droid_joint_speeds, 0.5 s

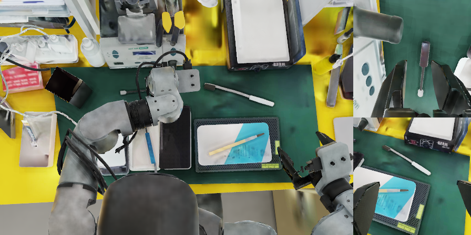R joints 11 -37 -68 -49 15 74 83, 171 -277 183, 74 32 -59, 38 -93 -4, 82. L joints -83 12 -74 21 18 82 -73, 313 22 39, 16 10 -98, -98 -13 -18, 26. Camera 134 -5 854, 12 -3 -99, 3 -100 3

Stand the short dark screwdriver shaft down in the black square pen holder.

[0.00, 0.00, 0.00, 0.00, 0.00, 0.00, 0.00, 0.00, 0.06, -0.06, 0.05, 0.17, -0.02, -0.09, 0.04, 0.72]
